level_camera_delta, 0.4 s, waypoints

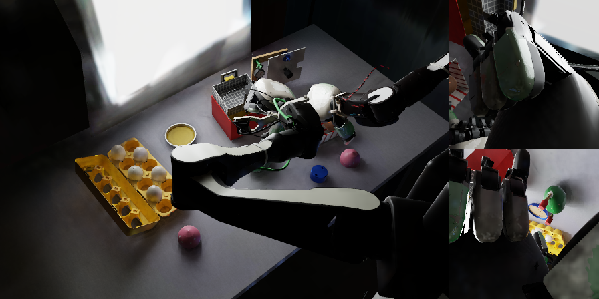R 275 855 760, 4 99 -10, 77 -9 -63, 89, tips 30 129 79, 36 12 87, 23 72 13, 39 70 2, 56 70 -11. L 93 816 743, 2 97 24, -19 -24 95, 59, tips 22 -117 78, 21 -31 82, 15 -74 14, 32 -74 2, 48 -75 -9. Camera 959, 0 78 63, 100 0 0

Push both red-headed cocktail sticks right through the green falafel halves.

R544523489523468493493t501498500i500502500 L504485509512550528498t500500500i500500500
